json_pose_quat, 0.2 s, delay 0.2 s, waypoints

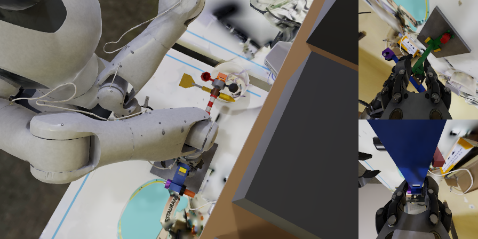R 457 -112 215, 1 -21 -98, 100 5 0, 38. L 348 -94 175, 64 -27 -72, -35 73 -59, 27. Camera 508 -254 1199, -13 26 -96, 90 44 0
{"right": {"position": [0.457, -0.112, 0.215], "rotation": [0.077, 0.686, 0.720, -0.073], "gripper": 0.038}, "left": {"position": [0.348, -0.094, 0.175], "rotation": [0.285, -0.278, 0.885, -0.242], "gripper": 0.027}}

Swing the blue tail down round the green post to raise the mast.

{"right": {"position": [0.454, -0.119, 0.195], "rotation": [-0.021, 0.692, 0.721, 0.021], "gripper": 0.035}, "left": {"rotation": [0.282, -0.282, 0.885, -0.240], "gripper": 0.028}}
